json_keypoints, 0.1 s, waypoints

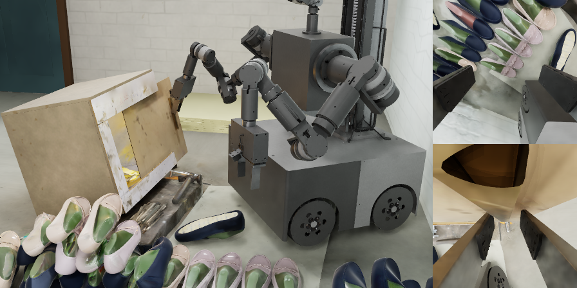R 365 -532 269, 27 -19 -94, -62 -79 -2, 32. L 419 408 324, 1 2 -100, 1 -100 -2, 86. Camera 960 1612 909, -33 -88 -34, -94 35 0
{"right": {"points": [332.6, -509.0, 382.5, 381.4, -510.9, 269.8, 349.1, -552.1, 268.7]}, "left": {"points": [418.0, 406.1, 444.1, 419.2, 355.1, 323.2, 418.1, 461.1, 325.0]}}

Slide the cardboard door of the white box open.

{"right": {"points": [319.9, -527.7, 383.0, 367.0, -531.0, 269.7, 335.2, -571.8, 269.4]}, "left": {"points": [418.0, 406.1, 444.0, 419.2, 355.1, 323.1, 418.1, 461.0, 324.9]}}
